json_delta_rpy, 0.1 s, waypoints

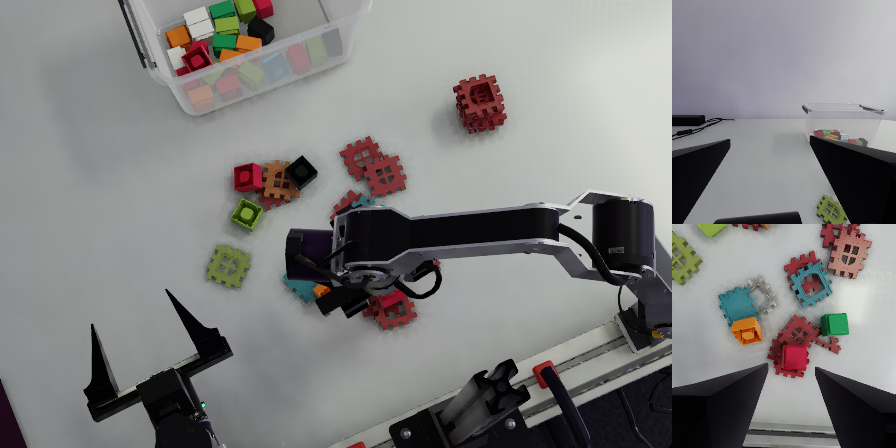R 177 14 77, 1 -11 -99, 10 -99 11, 51. L 239 304 196, 100 5 -7, 5 -100 -2, 88. Camera -57 186 1381, 24 -11 -96, -41 -91 0

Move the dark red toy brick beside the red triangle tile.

{"right": {"position": {"x": -2.6, "y": -9.2, "z": -30.1}, "rotation": {"roll": 11.4, "pitch": 0.8, "yaw": -3.3}, "grip": 0.48}}
